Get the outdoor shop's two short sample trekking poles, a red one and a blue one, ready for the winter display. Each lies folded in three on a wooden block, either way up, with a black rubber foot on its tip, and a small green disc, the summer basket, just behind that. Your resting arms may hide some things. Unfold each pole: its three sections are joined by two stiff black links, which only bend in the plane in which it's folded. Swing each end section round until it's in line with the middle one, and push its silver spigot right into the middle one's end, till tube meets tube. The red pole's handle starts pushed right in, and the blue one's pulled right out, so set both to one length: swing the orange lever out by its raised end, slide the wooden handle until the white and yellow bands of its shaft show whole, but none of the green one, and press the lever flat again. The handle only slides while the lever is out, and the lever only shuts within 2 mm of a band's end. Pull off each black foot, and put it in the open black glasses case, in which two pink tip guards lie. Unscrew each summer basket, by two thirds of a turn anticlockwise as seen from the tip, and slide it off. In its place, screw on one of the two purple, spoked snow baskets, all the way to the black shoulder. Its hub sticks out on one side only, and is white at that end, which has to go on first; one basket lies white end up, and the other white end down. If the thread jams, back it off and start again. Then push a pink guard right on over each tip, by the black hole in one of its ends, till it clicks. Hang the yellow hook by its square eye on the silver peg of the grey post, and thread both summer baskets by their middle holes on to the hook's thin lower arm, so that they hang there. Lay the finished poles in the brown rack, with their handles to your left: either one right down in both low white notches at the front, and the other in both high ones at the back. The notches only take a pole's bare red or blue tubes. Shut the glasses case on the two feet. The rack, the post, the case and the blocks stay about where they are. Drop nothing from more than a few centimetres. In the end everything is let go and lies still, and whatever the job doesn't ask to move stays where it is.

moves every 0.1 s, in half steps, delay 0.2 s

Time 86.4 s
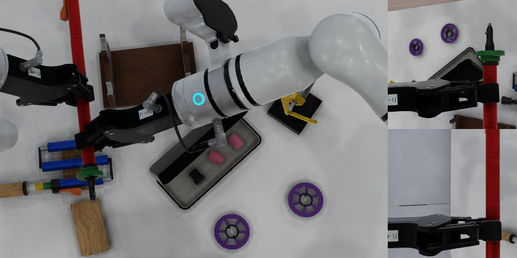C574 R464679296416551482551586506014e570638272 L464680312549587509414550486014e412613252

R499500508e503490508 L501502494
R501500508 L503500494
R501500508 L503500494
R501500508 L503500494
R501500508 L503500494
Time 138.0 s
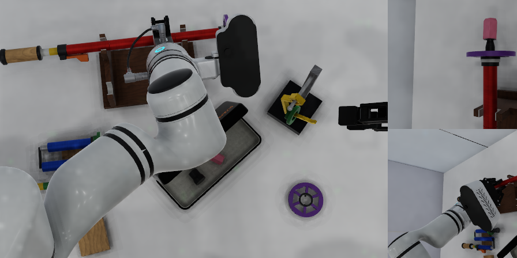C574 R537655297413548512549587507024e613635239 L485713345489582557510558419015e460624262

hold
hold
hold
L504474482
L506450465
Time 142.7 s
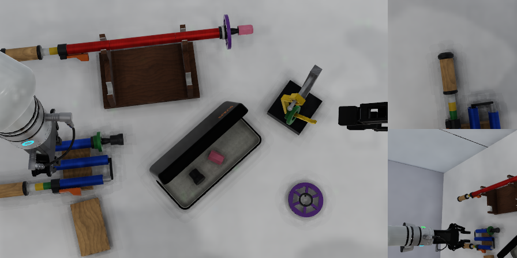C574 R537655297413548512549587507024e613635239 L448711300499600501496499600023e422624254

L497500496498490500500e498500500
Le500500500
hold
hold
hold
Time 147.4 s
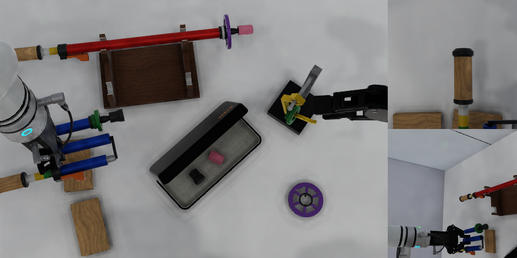C574 R530657301413549510550587507024e610636246 L451706300506600496472505596014e423621256

R467506520498496500500 L529468514491464489490
R465506518 L529470514492464487490
R465504520 L529470512492464487490
R465506518500498500500 L529470512494464487490
R465506520 L529468514493466489490
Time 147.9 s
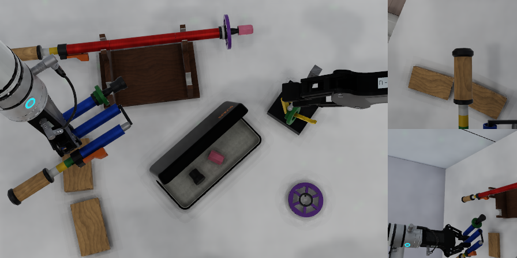C574 R523659305413549507549587508024e606637252 L457699303517598494446515583014e425618259

R465504520498496500500 L527470513491466489490
R465506520 L529468514492464487490
R465504518 L527470513494464487490
R465506518500498500500 L527470513494464487490
R465506518498496500500 L527470511494466487490
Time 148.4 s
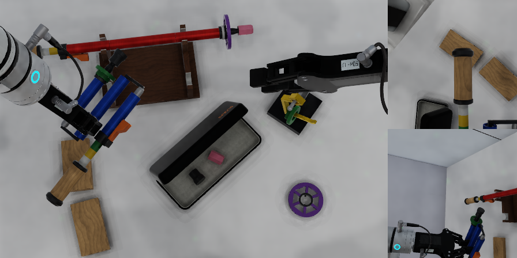C574 R514660310413549505549587508024e601637258 L465691306530595494425527560014e426617260

R465506518 L527470511494466487490
R465504518 L527470513491464489490
R465506518500498498500 L529470514491464489490
R467506518 L527470513493470489490
R472502515500496500500 L523476511495474489490
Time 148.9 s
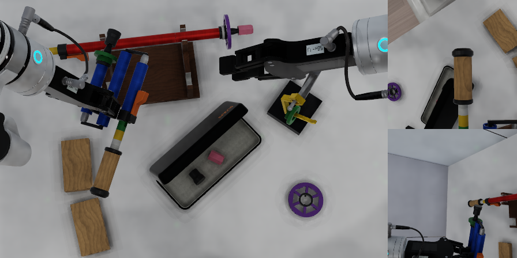C574 R505662314413550503550586507024e595636265 L472684309541591500412540527014e425618259

R476502511 L519480508497478492490
R485500506 L512488503499488494490
R489502505 L512490503499492496490
R489504507 L511490505499488496490
R487502506 L513488506499488494490
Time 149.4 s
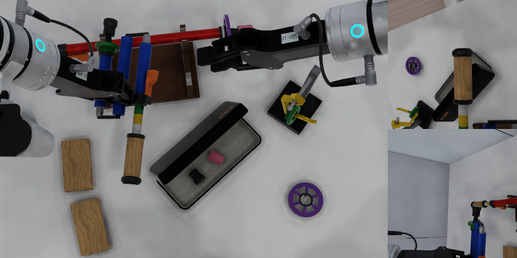C574 R501663317413550501550586508024e591635269 L476680311546589504412545512014e424619258

R487502506500498500500 L509490505499490496490
R489502507 L511490505499490496490
R489502505 L513490506499488496490
R492500503 L508494503499492496490
R496500503 L504496502
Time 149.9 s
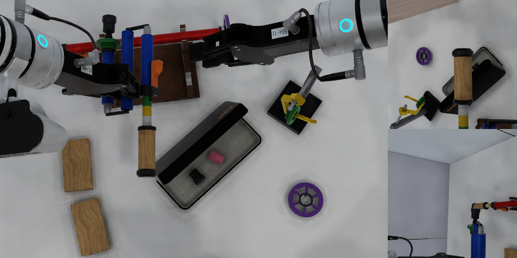C574 R498664318413550500550586508024e588634270 L478677312549587508413549501014e424620257

hold
hold
L502498502
L502498502
L502498500
hold
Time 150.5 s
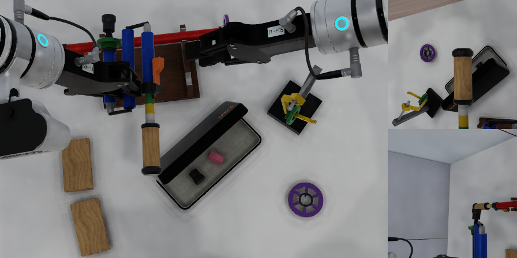C574 R498664319413550500550586508024e587634271 L478677312549587508413549500014e423620257

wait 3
R476514499
R458526499
R452526496
R462520499
R470516498
R482508500
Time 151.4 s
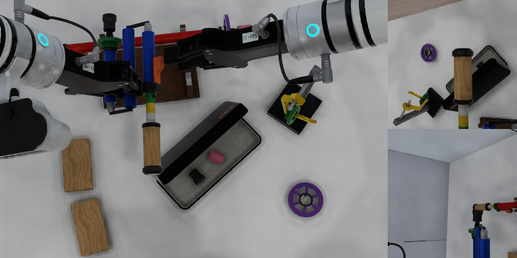C574 R491668319413550500550586508024e584636271 L479677312549587508413550500014e423620257

R484506500
R484508500
R484508498
R488506498
R488506498
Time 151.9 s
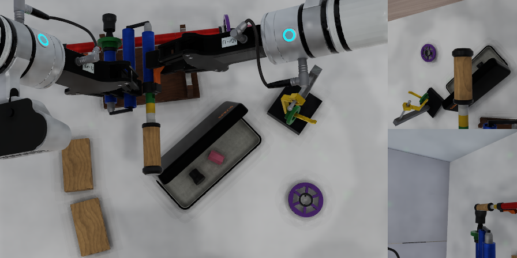C574 R486671319413550500550586508024e580637271 L479677312549587508413550500014e423620257

R488506498
R488506500
R492504501
R496502499498500500476
R500500500500500500476
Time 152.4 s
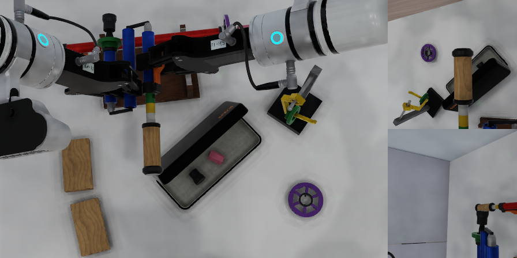C574 R483672319413550500550586508024e578637272 L479677312549587508413550500014e423620257

R500500498500500500486
R500500498500500500486
R500500498500500500486
hold
hold
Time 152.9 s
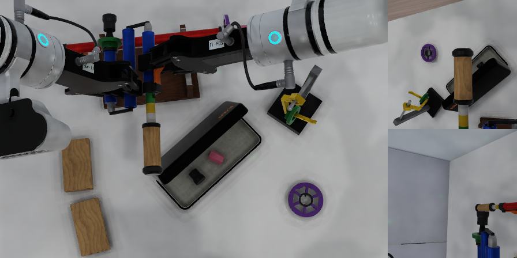C574 R483672319413550500550586508015e578637272 L479677312550586508413550500014e423620257

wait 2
R521488491 L500500500518532504490
R542476483498498500490 L500500500535562506490
R552472474 L504496502542572505490
R548474470 L504496501540572505490
R543478459 L504498499540572505490
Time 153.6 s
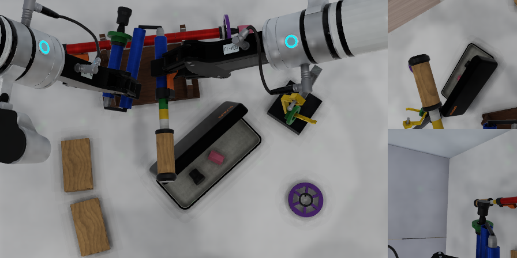C574 R489669315414550499550586508015e583638269 L478677312549587508419542541014e423620257

R540482453 L502498498542572505490
R533486448500500500490 L502498498540572505490
R527490445 L500498498539572507490
R518496440498500500490 L500498498539572507490
R510502437 L501500496539572507490
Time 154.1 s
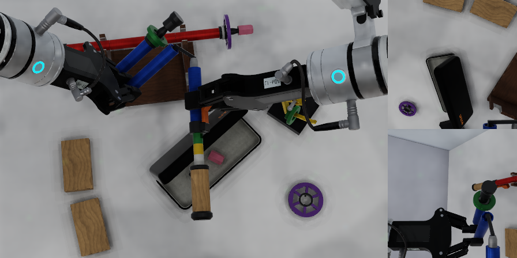C574 R497665303414551498550586508015e592641261 L479677313550586508459514590014e422618257

R500508437 L500500498539570507490
R492512438500500502490 L498500498541570507490
R481516441 L496500498541572507490
R475520444 L496502498539572507490
R466524451498500500490 L498500500539570507490
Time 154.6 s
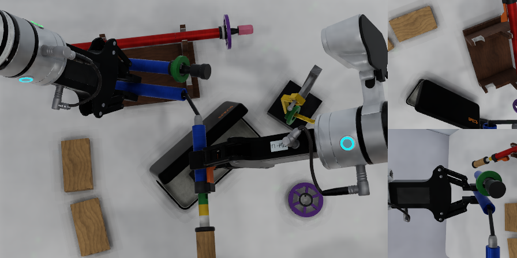C574 R497667286414550497550586508015e596646249 L479677313550586508526476594014e422617258

R461526457 L498500500541570507490
R452528466 L498500502541572507490
R449530473 L494502501539570509490
R467518488 L494500501524538505490
R470516494 L496500499520534504490
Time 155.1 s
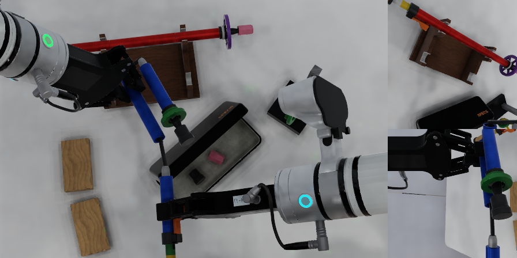C574 R487674274414551496550586508015e591651241 L479677312550586508577452542014e421616258

R466520496500500502490 L496500501526542505490
R464520497 L496500501524540505490
R478512499e502496514 L496500501514526504490
R491504509e515488526 L496500501506508501490
R500500518
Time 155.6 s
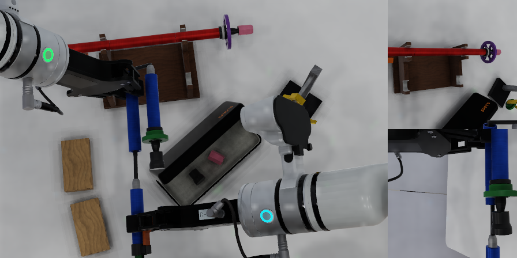C574 R479679272413550496550587507015e585654239 L479677312550587508587450503014e421615258

R499498522
R499496526
R501498526 L501502496
R501498524e509488523 L501502496
R501498524e511488524 L501500496
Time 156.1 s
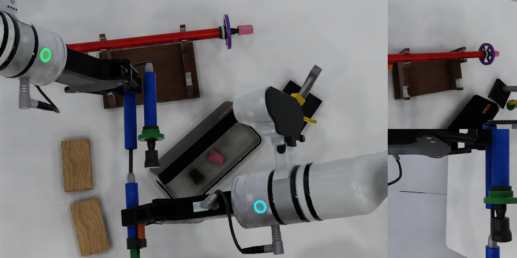C574 R478679274414550494550587507015e587652244 L479677313550586509587450500015e421615257

R501498526 L501500496
R501498524 L501502496
R502498518
R502500514
R500500514
